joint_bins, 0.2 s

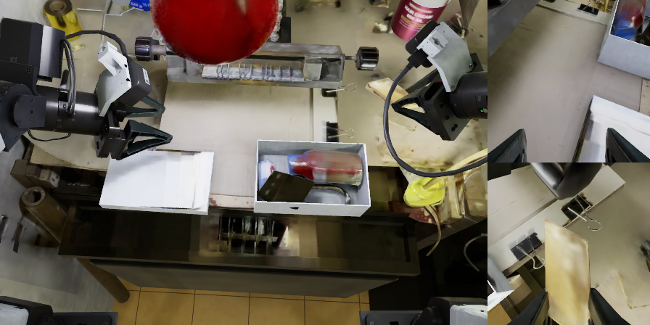R joints -2 76 73 -58 -27 -43, 316 -244 221, 44 45 -78, 74 -67 3, 27. L joints -11 82 60 -37 51 43, 296 120 188, 17 -83 -54, -95 -28 13, 54. Camera 3 1 705, 40 -1 -91, -1 -100 1

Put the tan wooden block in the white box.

145 133 143 98 128 90 44 146 135 134 126 101 107 141
